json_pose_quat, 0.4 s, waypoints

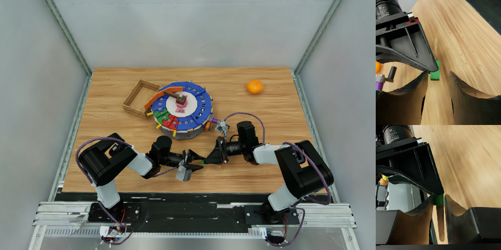R 199 -62 65, -1 95 -30, 60 -23 -77, 17. L 190 -39 59, -13 -97 -20, -73 23 -64, 34. Camera -142 -3 941, 50 2 -86, 2 -100 -2
{"right": {"position": [0.199, -0.062, 0.065], "rotation": [0.563, -0.764, -0.258, -0.182], "gripper": 0.017}, "left": {"position": [0.190, -0.039, 0.059], "rotation": [0.299, 0.275, -0.724, 0.557], "gripper": 0.034}}

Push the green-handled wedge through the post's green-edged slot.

{"right": {"position": [0.199, -0.062, 0.064], "rotation": [0.564, -0.762, -0.259, -0.182], "gripper": 0.000}, "left": {"position": [0.193, -0.038, 0.058], "rotation": [0.287, 0.286, -0.723, 0.559]}}
